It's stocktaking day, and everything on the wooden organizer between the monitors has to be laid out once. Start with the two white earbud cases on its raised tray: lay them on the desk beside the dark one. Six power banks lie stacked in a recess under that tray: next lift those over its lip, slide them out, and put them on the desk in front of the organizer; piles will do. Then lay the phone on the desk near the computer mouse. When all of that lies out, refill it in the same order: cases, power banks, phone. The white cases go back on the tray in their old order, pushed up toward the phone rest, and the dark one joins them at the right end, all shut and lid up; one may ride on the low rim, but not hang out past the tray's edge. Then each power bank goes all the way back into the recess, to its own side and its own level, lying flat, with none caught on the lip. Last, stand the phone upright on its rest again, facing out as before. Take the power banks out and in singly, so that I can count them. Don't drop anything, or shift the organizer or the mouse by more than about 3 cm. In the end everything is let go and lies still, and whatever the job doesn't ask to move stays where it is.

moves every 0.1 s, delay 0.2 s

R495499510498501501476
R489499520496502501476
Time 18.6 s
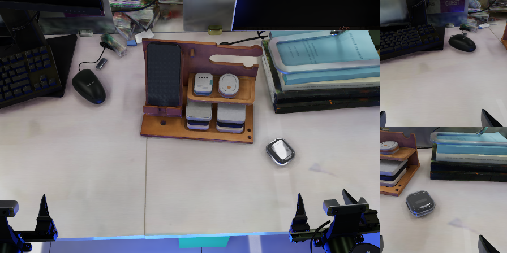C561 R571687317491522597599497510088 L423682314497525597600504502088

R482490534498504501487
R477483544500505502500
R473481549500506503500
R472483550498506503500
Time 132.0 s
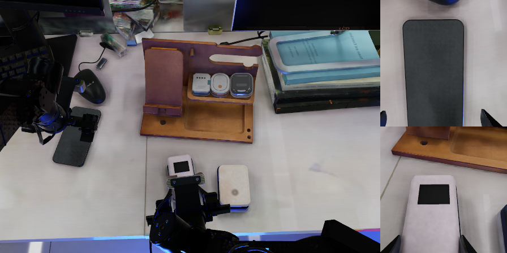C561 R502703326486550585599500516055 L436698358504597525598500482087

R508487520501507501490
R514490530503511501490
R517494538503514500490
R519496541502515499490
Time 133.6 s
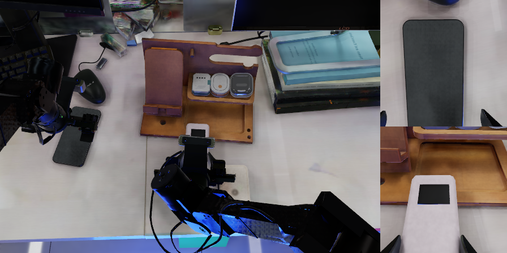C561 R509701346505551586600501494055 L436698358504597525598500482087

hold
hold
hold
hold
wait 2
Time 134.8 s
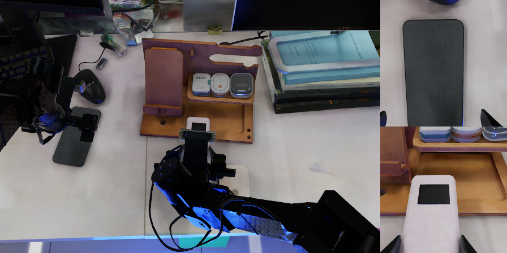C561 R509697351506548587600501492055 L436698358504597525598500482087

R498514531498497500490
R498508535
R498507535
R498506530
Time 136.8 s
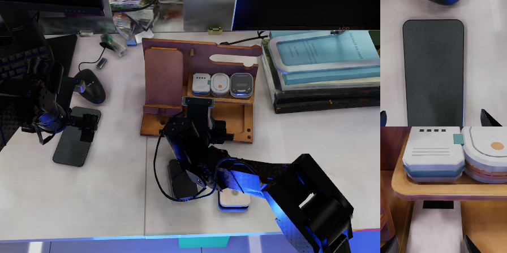C561 R510706373504550587600501495061 L436698358504597525598500482087

R502501499
hold
hold
hold
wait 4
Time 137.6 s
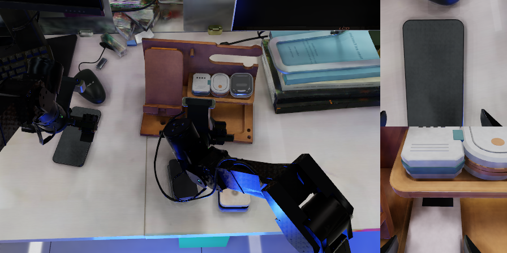C561 R510707373504550586600501494061 L436698358504597525598500482087

hold
R500496491500501500500
R499492481
R500485473
R502480471
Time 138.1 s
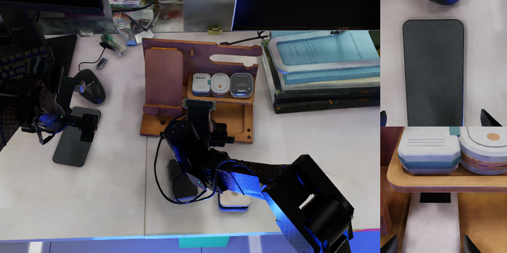C561 R510706370505550586600500493061 L436698358504597525598500482087

R506473465
R508468460
R509465457
R510466456500500499500
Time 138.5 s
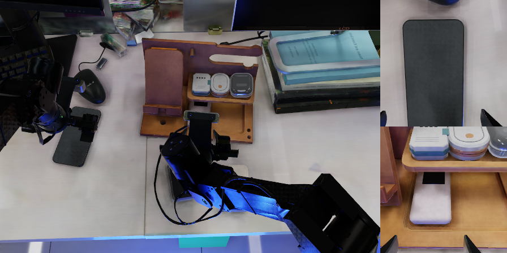C561 R512696356505550587600501494061 L436698358504597525598500482087

R512469454499499499500
R512471453499498499500
R515482452
R517491451499498498500
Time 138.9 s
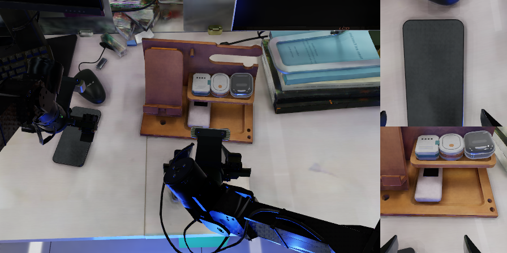C561 R515682339502549587600502496061 L436698358504597525598500482087

R522507454498498498520
R524518457499499499520
R523530465499499499510
R522535471
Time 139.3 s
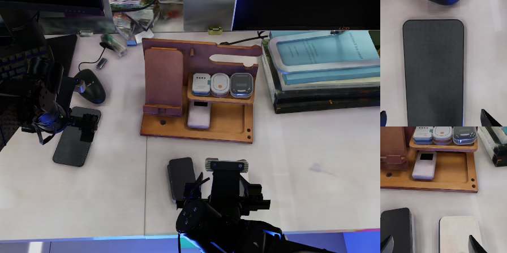C561 R522683321499550587600502500079 L436698358504597525598500482087

R516529481
R511520489501500501500
R505508496
R502502499
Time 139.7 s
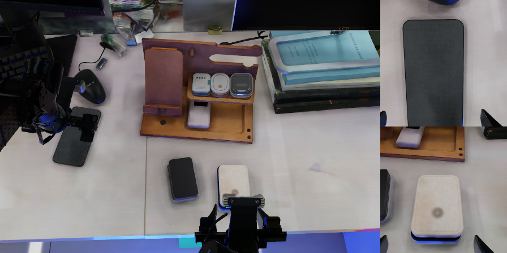C561 R529695312498551586600501501080 L436698358504597525598500482087

hold
hold
hold
hold
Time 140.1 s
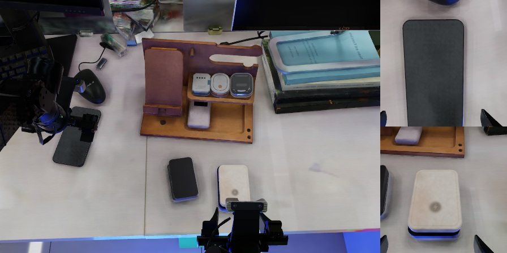C561 R529696312498551586600502502080 L436698358504597525598500482087

hold
hold
R500506507500499498500
R500513515499499498500
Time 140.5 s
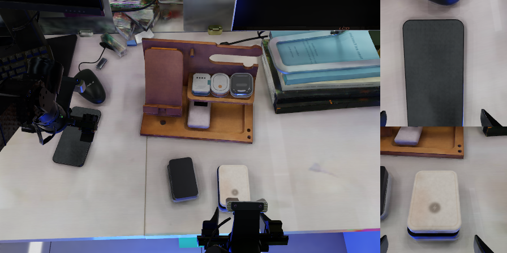C561 R530696312498550587600502501080 L436698358504597525598500482087

R498514518
R495512518499497501500
R494509516499497501500
R494506514499497501500
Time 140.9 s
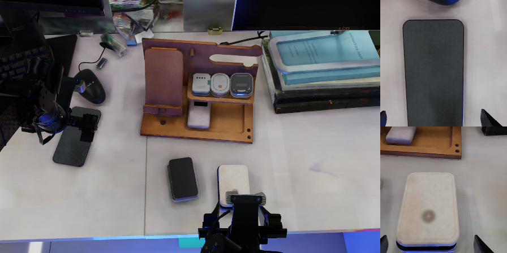C561 R531700318500550587600500500080 L436698358504597525598500482087

R495503508
R496502504
R497502502499498501465
R497502501499499501465
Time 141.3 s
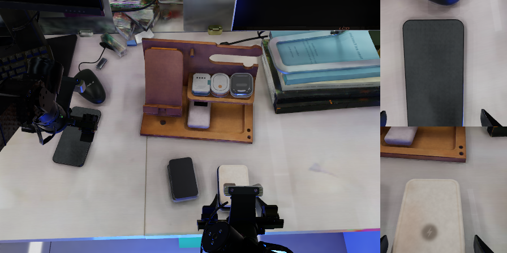C561 R530702321499550586600500502080 L436698358504597525598500482087

R497501500499499501479
R497501500499499501480
R497501500499499500480
R498492506500500501490
R499483512
R500481527501503501490
